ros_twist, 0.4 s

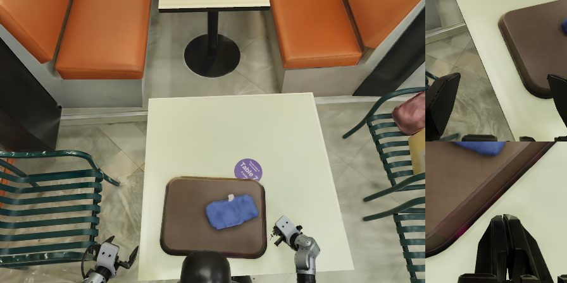R 229 -249 48, 46 44 -77, 66 -75 -3, 0. L 156 279 197, 77 -30 -57, -36 -93 0, 82. Camera 69 6 1173, 42 -1 -91, 1 -100 1

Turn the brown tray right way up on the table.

right_twist: {linear: {x: 0.000, y: -0.001, z: 0.001}, angular: {x: 0.00, y: 0.00, z: 0.00}}
right_gripper: {position: 0.000}
left_twist: {linear: {x: 0.000, y: 0.000, z: 0.000}, angular: {x: 0.00, y: 0.00, z: 0.00}}
left_gripper: {position: 0.082}
